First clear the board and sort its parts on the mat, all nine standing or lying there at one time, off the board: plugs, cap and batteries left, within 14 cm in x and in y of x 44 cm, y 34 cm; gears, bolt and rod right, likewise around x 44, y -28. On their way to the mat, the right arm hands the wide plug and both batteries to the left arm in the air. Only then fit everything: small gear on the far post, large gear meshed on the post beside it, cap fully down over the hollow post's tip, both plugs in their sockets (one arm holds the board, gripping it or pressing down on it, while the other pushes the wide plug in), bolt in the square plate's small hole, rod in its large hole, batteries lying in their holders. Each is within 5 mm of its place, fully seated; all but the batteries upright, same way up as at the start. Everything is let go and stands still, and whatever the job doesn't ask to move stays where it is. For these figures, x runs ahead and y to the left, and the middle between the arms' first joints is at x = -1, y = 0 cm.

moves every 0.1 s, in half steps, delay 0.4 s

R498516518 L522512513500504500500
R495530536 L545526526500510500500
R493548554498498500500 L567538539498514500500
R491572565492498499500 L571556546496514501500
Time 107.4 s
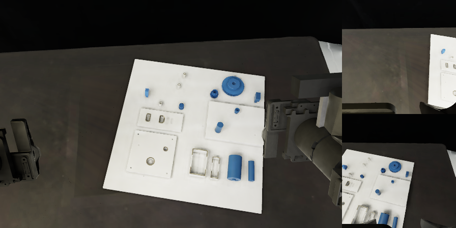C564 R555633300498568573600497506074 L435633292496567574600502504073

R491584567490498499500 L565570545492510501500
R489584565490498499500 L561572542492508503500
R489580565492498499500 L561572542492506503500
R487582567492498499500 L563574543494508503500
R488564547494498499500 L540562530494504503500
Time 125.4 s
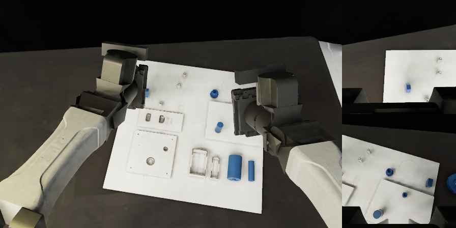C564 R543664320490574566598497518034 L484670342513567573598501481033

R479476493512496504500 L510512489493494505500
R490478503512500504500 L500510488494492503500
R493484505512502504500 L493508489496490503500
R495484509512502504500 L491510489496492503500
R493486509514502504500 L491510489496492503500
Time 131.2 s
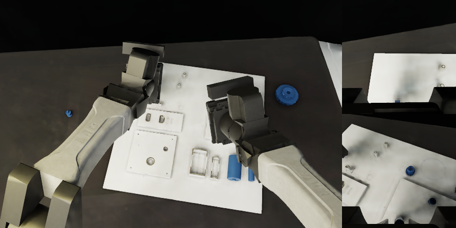C564 R533676322485572567597498525023 L490680351510569572599502485019

R504498503500502500495 L500498500500500500494
R502478502 L500480500
R500456500 L500462500
R508416497500504500490 L478434495500498500494
R517378496 L457408490500494500494
R545386484504514501490 L428416482500490502494
R572412473504520501490 L408414480502488500494
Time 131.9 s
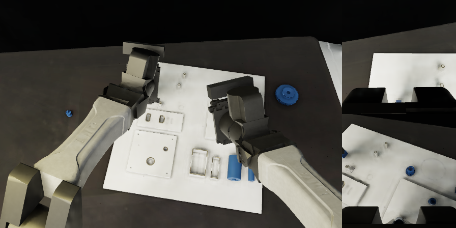C564 R533676322485573567597498525013 L490680351510569572599502484006

R596452460498528500490 L402416481508488499494
R580486462494524499490 L428430480506492499494
R577508454490524499490 L436448481506492499494
R577510452492524499490 L440454482508494499494
R591504450496530499490 L429456476508492499494
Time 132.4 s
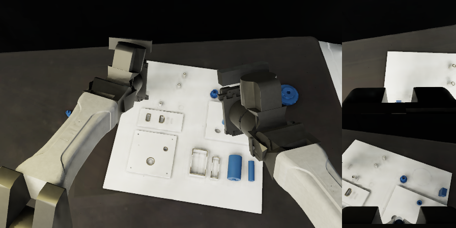C564 R539659322488569571598498519013 L478675349505571570599503490006

R578492462500526500490 L441442492512494498494
R575490466502526500490 L433432501519492496494
R577492468502528500490 L433428503521492497494
R590496462502530500490 L426434494518492498494
R574492472504526501490 L441436500518494498494
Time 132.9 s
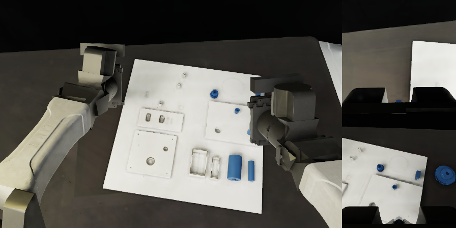C564 R553663316497573568600497507013 L466677344501575566600504495006

R572490473504526501490 L437438500518494498494
R574488474506526501490 L436440495516494500494
R589490470506530501490 L426442492516492500494
R572488475508524499490 L438440496516494500494
R559494482508520499490 L434440495516492500494
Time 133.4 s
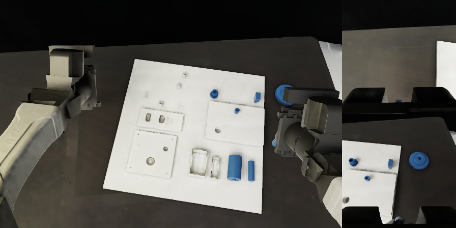C564 R568665309507574566600497492013 L450675342497574567600503502006

R550502485510516499490 L430442495516492500494
R559508484510520499490 L421444489516492500494
R548514488510516499490 L411450488516490502494
R530516500510510497490 L409456488516490502494
R515512508510504497490 L428458492518494502494
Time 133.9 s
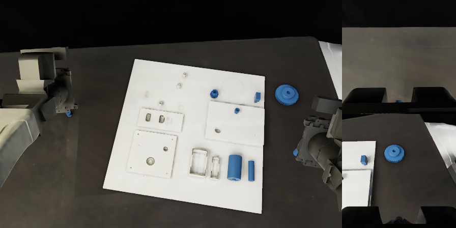C564 R580668304516575564598497479013 L438674340493574567600503507006

R511520510510502497490 L454474498516498502494
R511528510508502499490 L473484504518500502494
R509528507 L489478509518502502494
R509516505 L494484511516502504494
R509500507 L494486513516500504494
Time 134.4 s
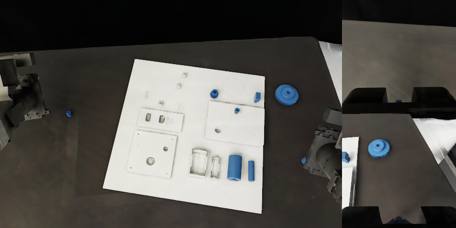C564 R586674302521574564596497471013 L420677336488574566599502516006

R509498505 L492490513514500504494
R508500501 L493492509512500504494
R506502499 L493496507510498503494
R504502499 L493500505508498501494
L496506503506498501494
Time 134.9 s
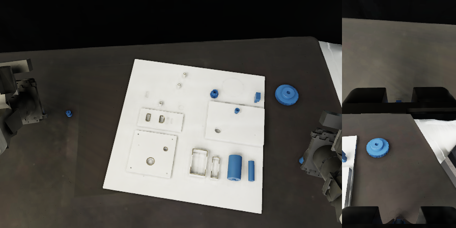C564 R587677303522573565596497471013 L419679336488572569599502515006

L494510503506498501494
L496516501
L496514499
L496506499
L494498503
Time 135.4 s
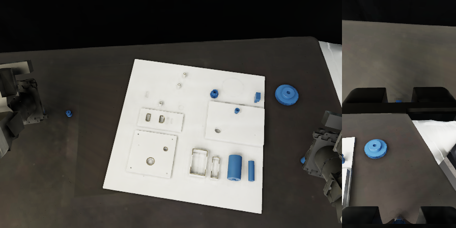C564 R588677302522572566595498470013 L419680337488570570599502514006

L494496503
L496498501
L496498501
L496498501
L496496499
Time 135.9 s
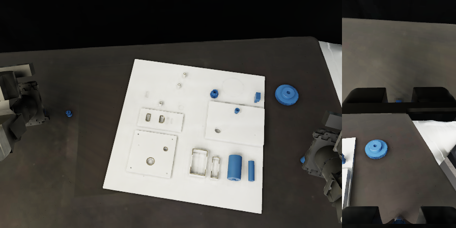C564 R588677303522572566596498471013 L419682337488570570599502514006

L496496499
L498496498
L498496498
hold
L500496498
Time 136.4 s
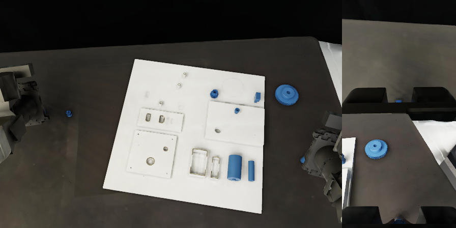C564 R588677303522572566596498471013 L418682337488569571599502515006

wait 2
R500500500498500500523 L500496498500500500523
R500500500498500500523 L500498498500500500523
R500500500498500500521 L500498498500500500520
L500494500
L500492502
L500492502
L500494502
